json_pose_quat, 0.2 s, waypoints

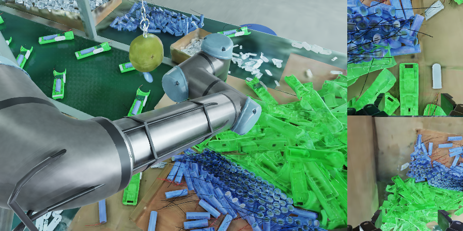R 369 -288 417, 48 -2 -88, -2 100 -3, 87. L 679 134 84, 0 0 -100, 21 98 0, 88. Camera 160 -10 773, 57 28 -77, 45 -89 0
{"right": {"position": [0.369, -0.288, 0.417], "rotation": [0.248, -0.011, 0.969, -0.013], "gripper": 0.087}, "left": {"position": [0.679, 0.134, 0.084], "rotation": [0.003, -0.106, -0.994, -0.001], "gripper": 0.088}}

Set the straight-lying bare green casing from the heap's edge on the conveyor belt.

{"left": {"position": [0.679, 0.134, 0.083], "rotation": [0.004, -0.106, -0.994, -0.001]}}
